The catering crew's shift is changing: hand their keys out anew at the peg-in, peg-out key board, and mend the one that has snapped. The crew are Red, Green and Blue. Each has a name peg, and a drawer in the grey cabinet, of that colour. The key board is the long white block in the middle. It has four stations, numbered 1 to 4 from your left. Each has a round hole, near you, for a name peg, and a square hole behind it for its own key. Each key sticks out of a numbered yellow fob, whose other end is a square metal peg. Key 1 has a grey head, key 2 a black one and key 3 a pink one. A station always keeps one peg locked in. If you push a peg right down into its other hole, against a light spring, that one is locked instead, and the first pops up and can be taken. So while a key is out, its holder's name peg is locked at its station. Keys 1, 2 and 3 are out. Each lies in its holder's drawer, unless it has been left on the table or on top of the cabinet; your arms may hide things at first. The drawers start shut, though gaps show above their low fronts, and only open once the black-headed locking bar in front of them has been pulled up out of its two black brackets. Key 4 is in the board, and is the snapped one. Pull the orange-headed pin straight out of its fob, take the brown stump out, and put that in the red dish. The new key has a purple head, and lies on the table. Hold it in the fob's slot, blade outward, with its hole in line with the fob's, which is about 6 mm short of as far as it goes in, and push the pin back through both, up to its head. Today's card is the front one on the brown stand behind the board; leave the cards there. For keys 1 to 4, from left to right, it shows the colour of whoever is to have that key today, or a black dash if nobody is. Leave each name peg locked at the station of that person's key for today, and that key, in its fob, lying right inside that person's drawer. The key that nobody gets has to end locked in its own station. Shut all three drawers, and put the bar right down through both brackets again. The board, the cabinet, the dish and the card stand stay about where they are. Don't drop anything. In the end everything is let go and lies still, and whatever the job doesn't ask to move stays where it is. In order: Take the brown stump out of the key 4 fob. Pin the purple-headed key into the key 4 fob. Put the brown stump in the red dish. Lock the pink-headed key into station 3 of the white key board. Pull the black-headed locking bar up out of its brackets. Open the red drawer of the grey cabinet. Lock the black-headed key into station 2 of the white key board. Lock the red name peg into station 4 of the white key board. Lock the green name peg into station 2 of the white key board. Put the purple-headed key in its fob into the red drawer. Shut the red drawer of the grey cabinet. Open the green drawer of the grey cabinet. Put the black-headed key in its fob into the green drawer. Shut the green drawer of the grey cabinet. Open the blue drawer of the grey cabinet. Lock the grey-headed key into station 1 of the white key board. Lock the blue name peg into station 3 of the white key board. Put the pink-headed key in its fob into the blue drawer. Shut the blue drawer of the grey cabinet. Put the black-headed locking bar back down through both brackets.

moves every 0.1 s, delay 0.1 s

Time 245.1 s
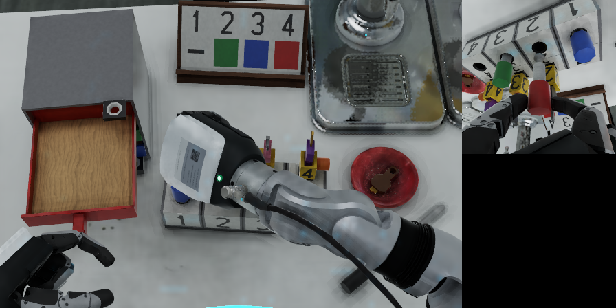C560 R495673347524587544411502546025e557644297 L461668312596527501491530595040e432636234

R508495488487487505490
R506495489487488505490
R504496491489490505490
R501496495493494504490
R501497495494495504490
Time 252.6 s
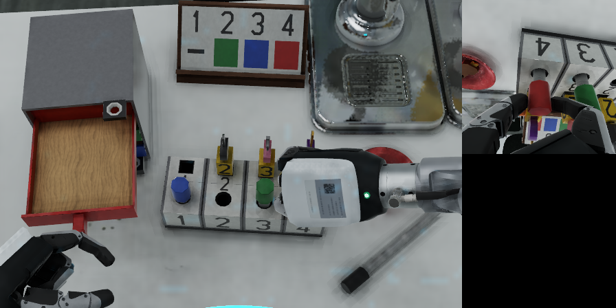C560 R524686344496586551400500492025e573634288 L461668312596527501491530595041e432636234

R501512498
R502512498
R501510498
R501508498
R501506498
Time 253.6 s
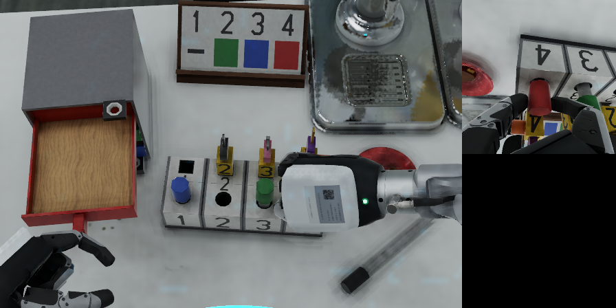C560 R524689344495586551400499491025e573633288 L461668312596527501491530595041e432636234

R501504498
R501504498
R501503498
R501503498
R501503498
R501503498
R501503498
R501503498
R501503498
R501503498
R501502498
R500501499
R500502499500500499519
R501501499500500499519
R501501499499500499508
R498495500
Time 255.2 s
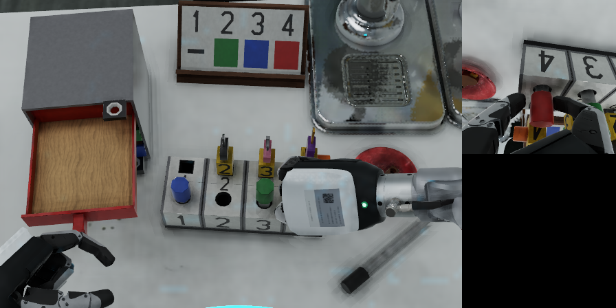C560 R525691343497586550400501492030e573634288 L461668312596527501491530595041e432636234

R497493503
R497493503
R497494503
R498495502
R499497501
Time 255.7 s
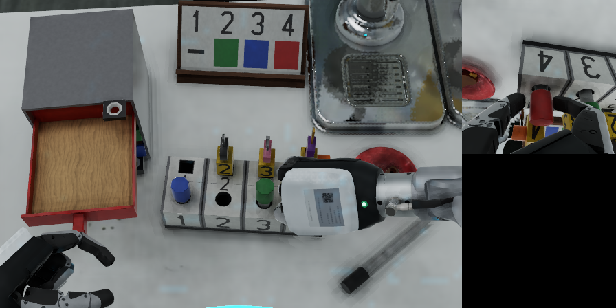C560 R525691343496587550400501492031e573634288 L461668312596527501491530595041e432636234

hold
hold
hold
R501493492
R502486482
R501482474
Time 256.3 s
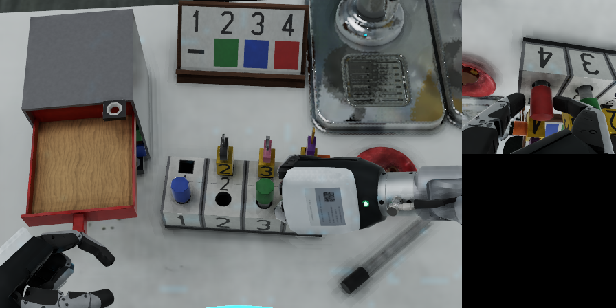C560 R525689342497586551400501492031e573632287 L461668312596527501491530595041e432636234

R499482471
R483480482497497501500
R469477492495497500500
R466486499493497499505
R475496499492498498505
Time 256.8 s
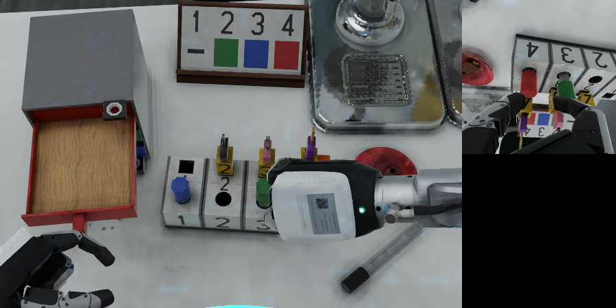C560 R519678336495586550401500489031e576627285 L461668312596527501491530595041e432636234

R483504500492498498500
R490506501493499498500
R493505502494500498500
R496504501496501498500
R499506502497501498500
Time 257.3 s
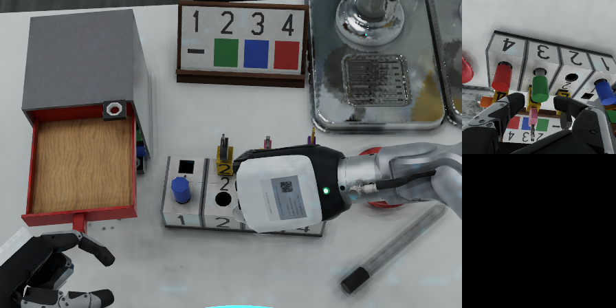C560 R511677337494590543401500485032e571628292 L461668312596527501491530595041e432636234

R500508504
R500509506
R502510506
R502509506
R502505505
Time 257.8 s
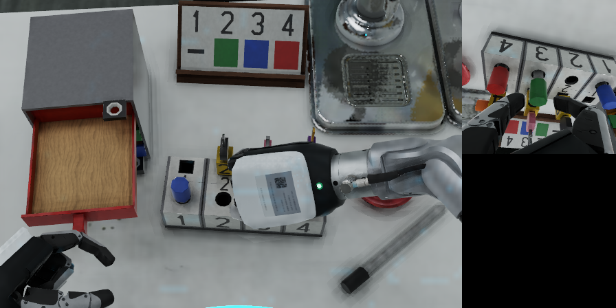C560 R510679339495591541401501486032e569629294 L461668312596527501491530595041e432636234

R502503503
R502502502
R501502501
R501502501
R501502501
R501502501
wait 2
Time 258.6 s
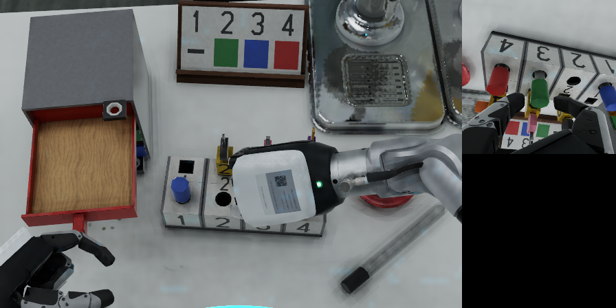C560 R510680339495591541401501486032e569629295 L461668312596527501491530595041e432636234

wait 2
R499505505
R499508508
R499509510
R500507509
R500506508
